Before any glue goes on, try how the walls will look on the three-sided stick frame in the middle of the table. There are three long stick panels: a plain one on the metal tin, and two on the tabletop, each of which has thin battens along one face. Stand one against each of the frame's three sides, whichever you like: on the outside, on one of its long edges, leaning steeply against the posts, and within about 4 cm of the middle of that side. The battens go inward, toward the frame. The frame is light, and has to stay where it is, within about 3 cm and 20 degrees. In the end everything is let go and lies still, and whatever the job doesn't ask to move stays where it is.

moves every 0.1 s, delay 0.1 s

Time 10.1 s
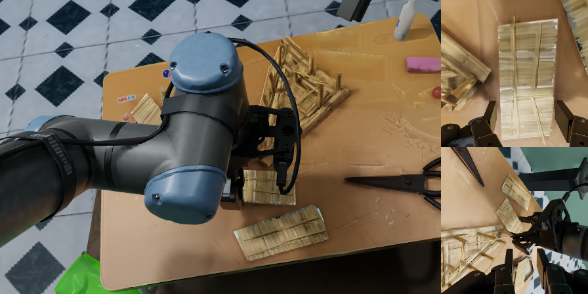C560 R524623359454571446453429447026 L481679329501600501488501401062

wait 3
L500501500
L500502500
hold
L500502500
hold
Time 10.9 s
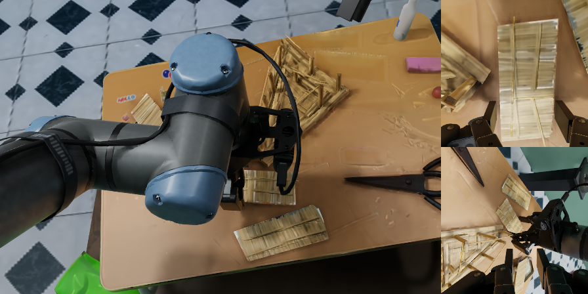C560 R524623359454571446453429447026 L481679329501600500488501401062

L500502499
L500502499
L500502499
L500502500
L500502500
L500502500
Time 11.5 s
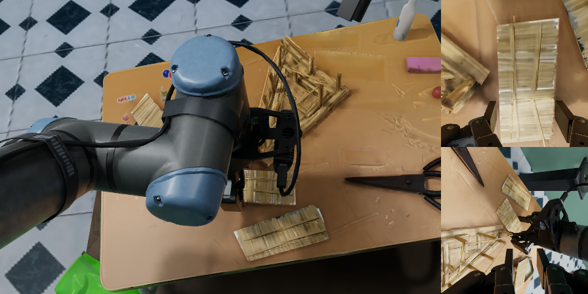C560 R524623359454571446453429447026 L481680329501600500488501401062

L500500500
hold
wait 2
L500500500500500500486
L500499500500500500486
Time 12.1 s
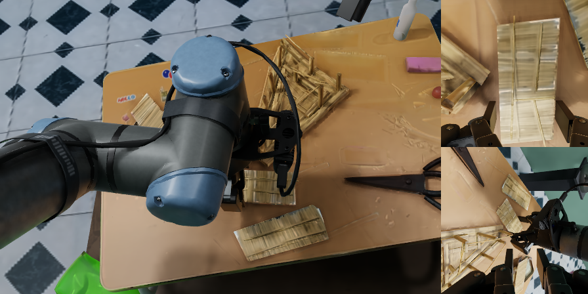C560 R524623359454571446453429447026 L481680329501600501488501401062

L500499500500500500486
L500500500500500500493
L500500500500500500493
L500500500500500500493
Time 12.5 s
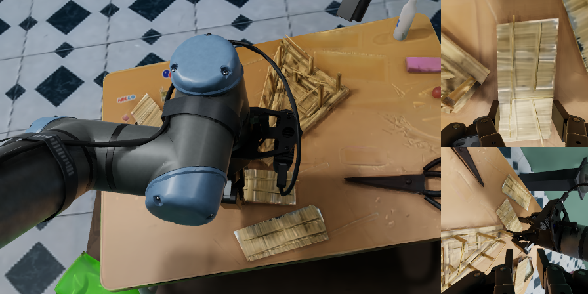C560 R524623360454571446453429447026 L481680329501600501488501401055

hold
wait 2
R498501499 L500492500
R497503498 L500486500
R494506496 L500469501
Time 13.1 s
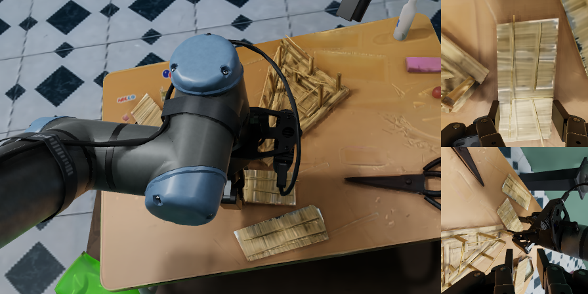C560 R524624360454571447453429447026 L481679329501600500488500401055

R492507494 L500457501
R489510492 L503447506504503498490
R488512491 L506447511508506496490
R487514489 L513455523517513492490
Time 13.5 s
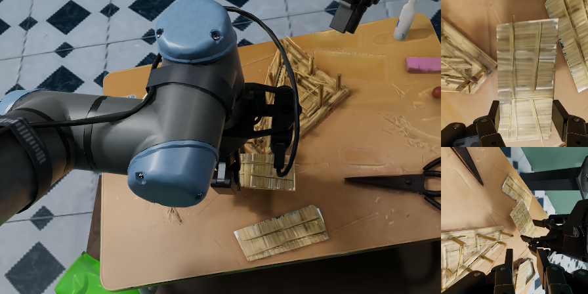C560 R522627357454571446453429447026 L482663330502600503486503401055

R487514489 L519464532524519489490
R487513488 L525476540531525485490
R488512489 L527479544534527484490
R491509491 L525483542532525484490
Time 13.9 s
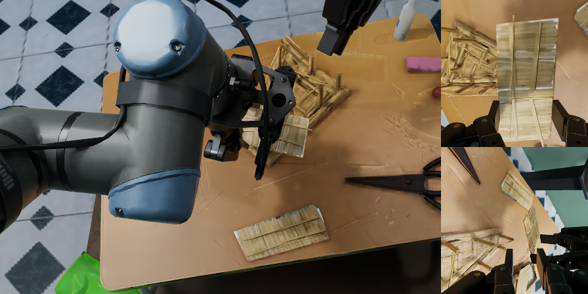C560 R517633354454571446453429447026 L489650342520593532465537414055

R493508493 L522486537528523486490
R495504495 L516492525520516490490
R496503495 L511495517514511494490
R497500497 L505499507506505497490
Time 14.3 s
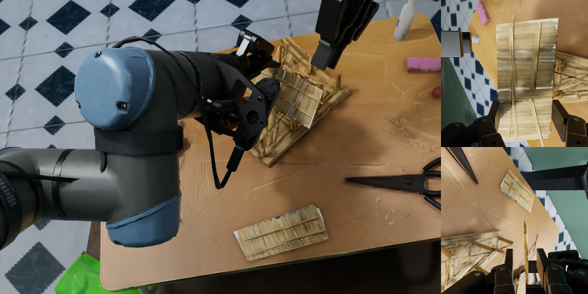C560 R515636351454571446453429447026 L496645355544573552454568443055

R498499498 L501500504502502499490
R498498499
R499498499
R499498499
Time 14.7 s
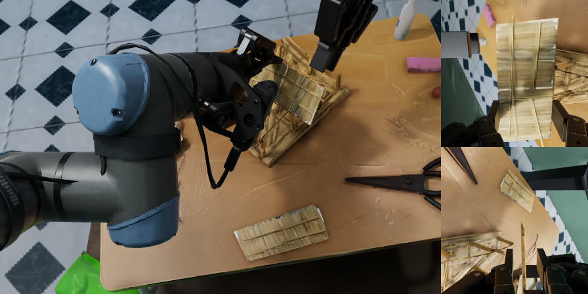C560 R515637351454571446453429447026 L497645356547571553453571447055

R499498500
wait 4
R499502498
R497504496
R494509492501500501500
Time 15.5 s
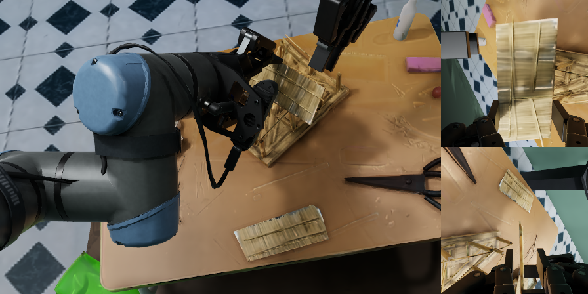C560 R515637350454571446453429447026 L497645356547571553453571447055

R491512490
R493511490
R495508493
R498503497501501500474
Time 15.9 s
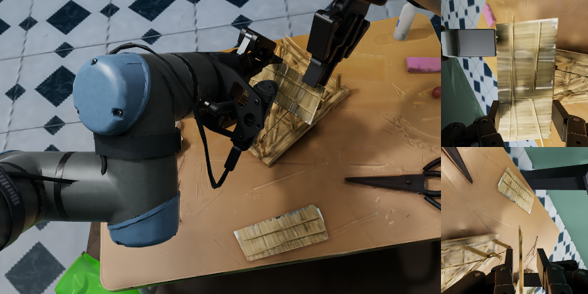C560 R512640347453571447454429447026 L497645356547571553453571447055

R499501499501501500474
R500500500500500500475
R500501500500500500490
hold
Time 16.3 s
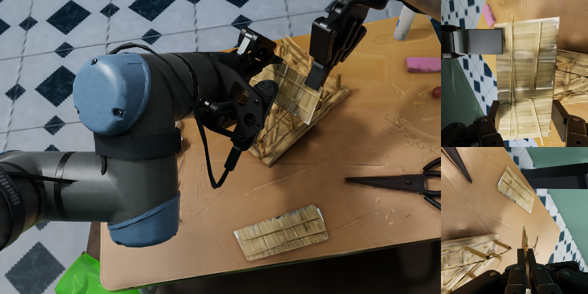C560 R512641347453571448454430446003 L497645356547571553453571447055

hold
hold
hold
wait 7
L500500499500500500514
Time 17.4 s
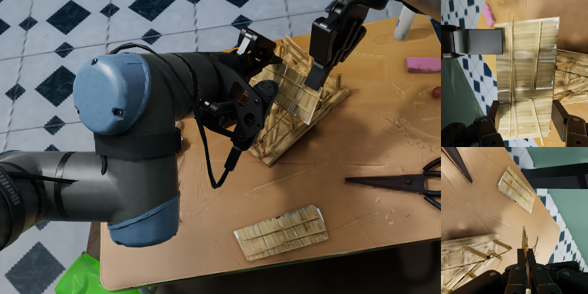C560 R512641347453571448453430446003 L497645356546571553453571447055

L500500499500500500514
L500500500500500500514
L500500500500500500505
hold
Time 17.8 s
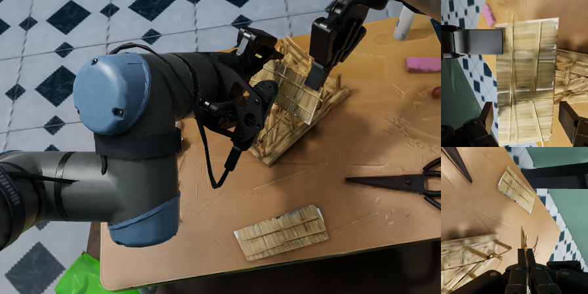C560 R512641347453571448453430446002 L497645356546571553453571447069

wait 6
L498496497
L495492494
R503501505503500497498 L485488492498501502500
R506502511506501493498 L476487493497502505500
R512505525514503484498 L460492500491505511500
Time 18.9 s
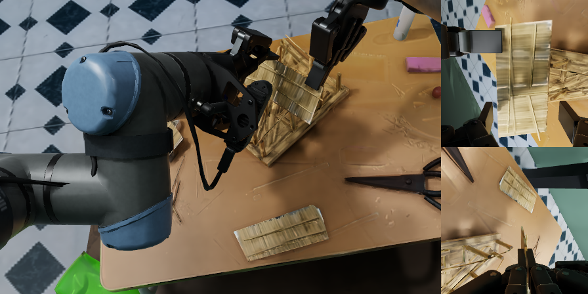C560 R512641348454573449452432445002 L494642354546572552452569446069

R517507535520505477498 L449499507487507516500
R523509548527507469498 L439508518483509521500
R526510553530507466498 L436514522481509524500
R525509551529507468498 L433518526480510526495
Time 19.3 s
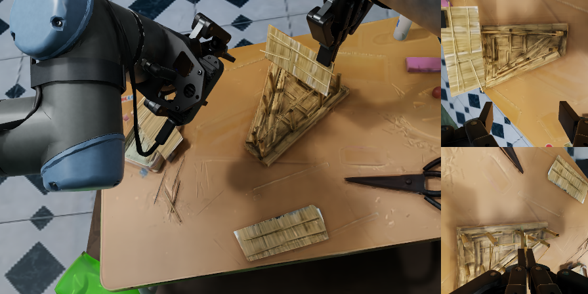C560 R518644362477594476433466434002 L475643356533588533435547440069

R523508545526506471498 L432520525479510526495
R516505532519504479498 L439525522482508522494
R511503523513503485498 L446529519485507518500
R505503510505501494498 L461533513492504510500
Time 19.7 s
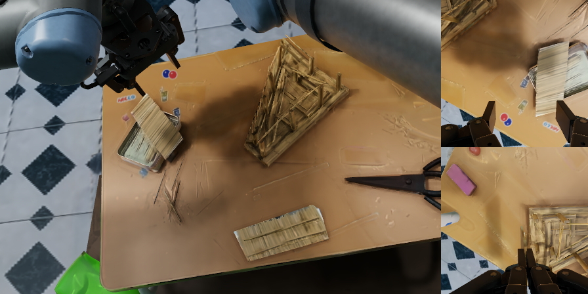C560 R525646377508599508424511436002 L451651364507600506420509441063

R502503504 L472532510495503505500
R500502500 L485526505
R501502500 L490519503
R501502500 L495508501
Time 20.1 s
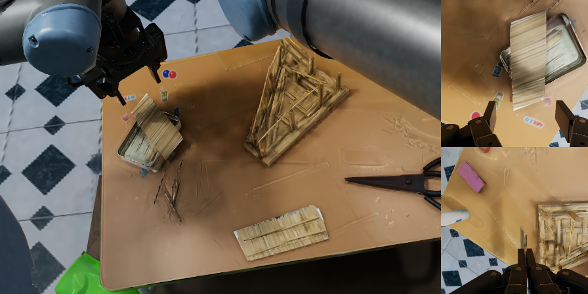C560 R526647379511599511424516436002 L442662367500600500417500444063

L498504500
hold
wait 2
R500506500501500498498
R499511501502500497498
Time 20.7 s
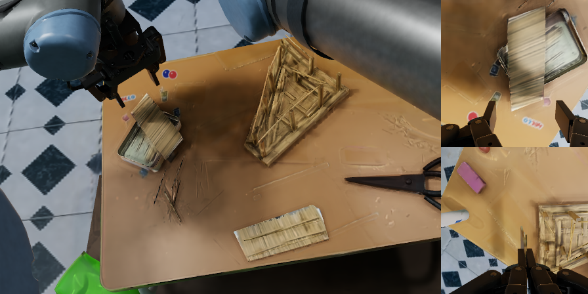C560 R526647379512599511424516437002 L441663367500600499417500444063

R497525501505500494498
R496534501507500491498
R496538500507500491498
R496534500505500493498
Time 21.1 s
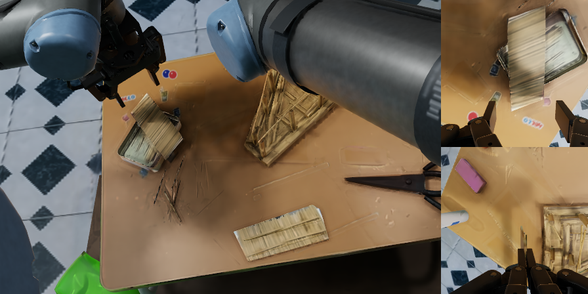C560 R525657379520596517426526438002 L441663367500600499417500444063

R494524497503500497498
R492516495
R490507493
R489504492
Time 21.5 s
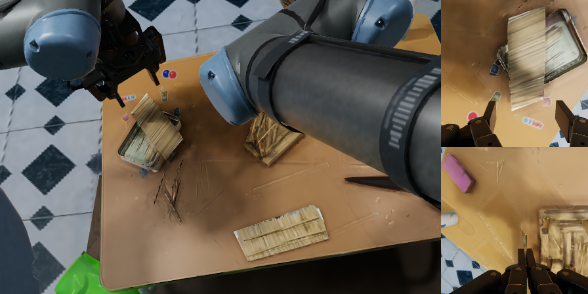C560 R524665378524595521427532439002 L441663367500600499417500444063

R491503493
R493503495
R496502498
R497502499
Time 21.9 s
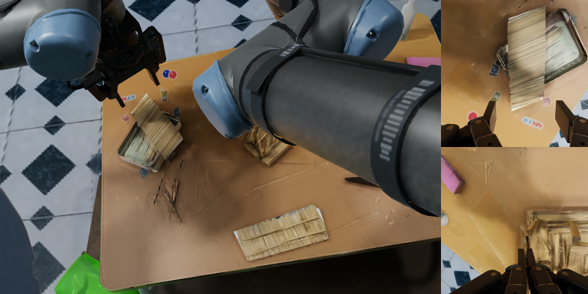C560 R521667376524595521427532439002 L441663367500600499417500444063

hold
hold
hold
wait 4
R500500500500500500514 L499504500
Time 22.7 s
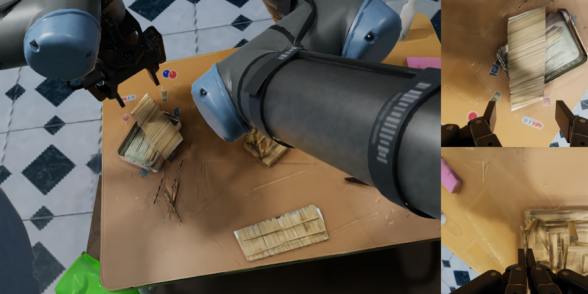C560 R521667376524595521427532439002 L441663367500600499417500444063

R500500500500500500511 L498508499501499500500
R500497500500500500511 L497517499501498500495
R500494500 L496524498501498500495
R500485499 L497526499500499500494
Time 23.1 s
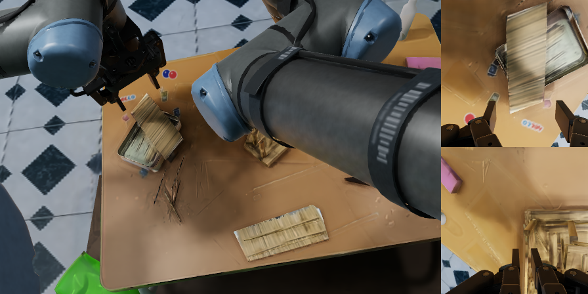C560 R521667376524595521427532439013 L440667367500600501418501443060

R499477500 L498524498
R503464503 L499517499
R507455507 L499511499
R509458508 L500505499
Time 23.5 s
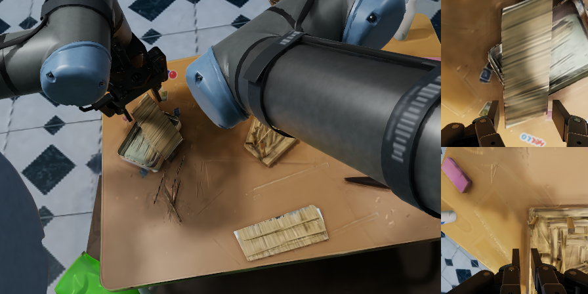C560 R521658376524595521427532439013 L440674367500600501418501442056

R508468507 L500502499
R505484504
R503492502
R501498500
